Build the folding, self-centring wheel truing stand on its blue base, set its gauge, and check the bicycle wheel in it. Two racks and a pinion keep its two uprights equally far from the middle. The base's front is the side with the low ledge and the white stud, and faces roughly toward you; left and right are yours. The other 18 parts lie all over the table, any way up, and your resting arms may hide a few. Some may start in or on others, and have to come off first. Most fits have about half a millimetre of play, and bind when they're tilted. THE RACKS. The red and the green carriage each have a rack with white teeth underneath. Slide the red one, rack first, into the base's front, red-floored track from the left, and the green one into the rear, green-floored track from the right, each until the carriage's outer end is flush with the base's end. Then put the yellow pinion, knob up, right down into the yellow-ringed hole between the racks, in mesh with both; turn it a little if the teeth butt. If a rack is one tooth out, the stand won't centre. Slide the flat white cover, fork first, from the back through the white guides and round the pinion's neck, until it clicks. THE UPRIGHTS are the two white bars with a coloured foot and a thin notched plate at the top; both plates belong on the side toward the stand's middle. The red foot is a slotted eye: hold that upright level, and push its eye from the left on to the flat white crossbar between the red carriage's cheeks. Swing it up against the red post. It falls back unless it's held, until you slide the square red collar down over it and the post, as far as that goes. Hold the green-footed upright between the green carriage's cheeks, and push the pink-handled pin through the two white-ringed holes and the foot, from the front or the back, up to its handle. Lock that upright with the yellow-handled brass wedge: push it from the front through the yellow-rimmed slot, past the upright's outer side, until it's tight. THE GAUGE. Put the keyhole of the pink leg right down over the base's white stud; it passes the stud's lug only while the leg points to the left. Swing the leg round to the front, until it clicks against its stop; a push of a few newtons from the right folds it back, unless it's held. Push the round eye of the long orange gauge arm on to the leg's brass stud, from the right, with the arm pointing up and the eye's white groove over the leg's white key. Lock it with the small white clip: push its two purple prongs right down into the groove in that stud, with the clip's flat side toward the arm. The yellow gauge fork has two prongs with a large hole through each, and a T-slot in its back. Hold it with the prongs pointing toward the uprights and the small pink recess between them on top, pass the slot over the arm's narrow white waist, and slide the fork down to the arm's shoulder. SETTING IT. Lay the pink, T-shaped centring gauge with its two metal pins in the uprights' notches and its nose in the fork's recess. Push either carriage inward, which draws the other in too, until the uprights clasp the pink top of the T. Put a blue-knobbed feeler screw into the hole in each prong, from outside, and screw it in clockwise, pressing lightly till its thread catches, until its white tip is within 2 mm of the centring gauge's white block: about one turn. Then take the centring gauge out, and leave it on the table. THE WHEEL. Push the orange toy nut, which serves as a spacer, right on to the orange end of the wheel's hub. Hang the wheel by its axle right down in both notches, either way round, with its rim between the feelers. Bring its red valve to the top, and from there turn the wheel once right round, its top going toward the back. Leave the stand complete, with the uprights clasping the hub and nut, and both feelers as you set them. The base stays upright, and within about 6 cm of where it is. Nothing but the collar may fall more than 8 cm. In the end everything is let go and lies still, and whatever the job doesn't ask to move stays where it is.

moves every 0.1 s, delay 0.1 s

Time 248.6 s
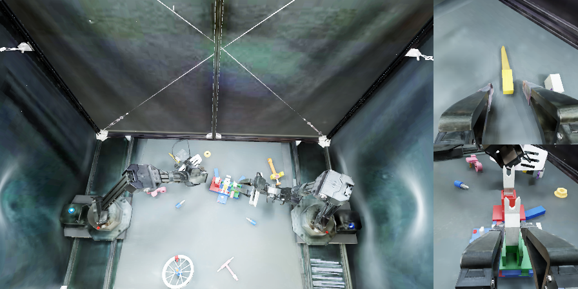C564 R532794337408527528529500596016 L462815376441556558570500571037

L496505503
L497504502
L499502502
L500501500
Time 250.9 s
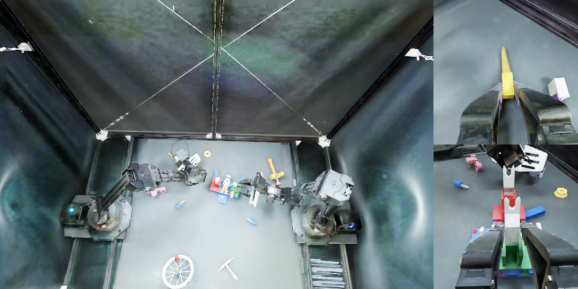C564 R532794337408527528529500596016 L460815377440556558570502571012

L505463498500504498490
L507460496501508498490
L515454487501512499490
L523449478502515499490
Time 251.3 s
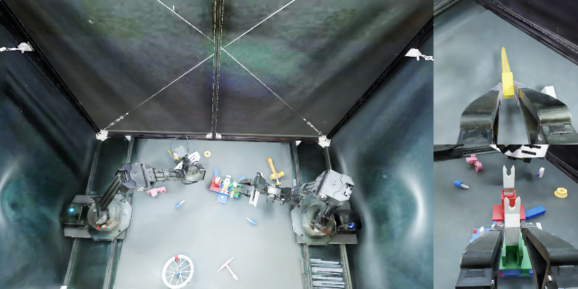C564 R532794337408527528529500596016 L461804376444556561575502567012

L529448470502515499490
L533451466502516498490
L532459467502514498490
L531465470502512498490
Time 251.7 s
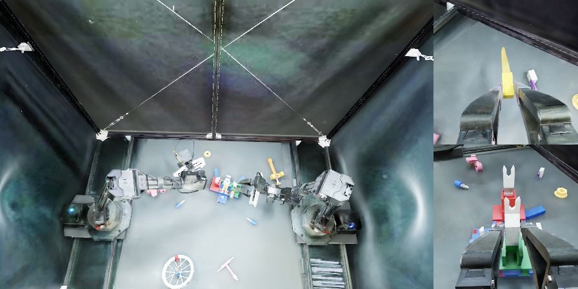C564 R532794337408527528529500596016 L471790366455555570585503552012

L528470474501510498490
L528473473501510497490
L530475471501511497490
L530477470501511497490
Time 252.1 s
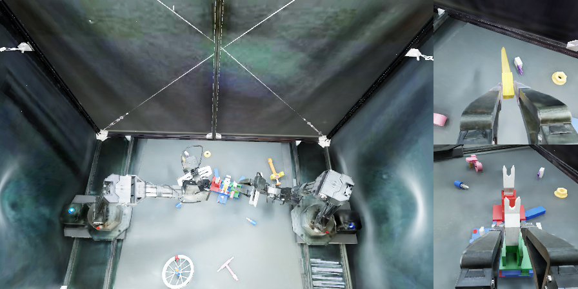C564 R532794337408527528529500596016 L479783357463554575591503542012

L530480469501510497490
L531483468501511497490
L530487469502510498490
L532493467501511499490
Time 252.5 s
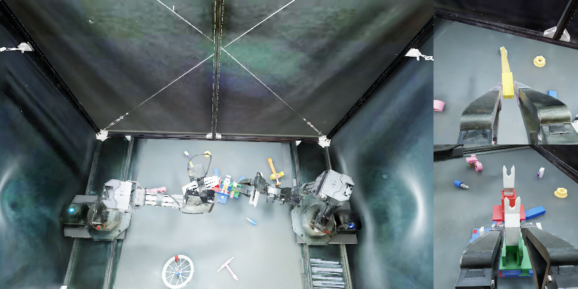C564 R532794337408527528529500596016 L487779348472555579595501533012

L532496466501511499490
L531498468501511499490
L532501467501511499490
L531503468501511499490
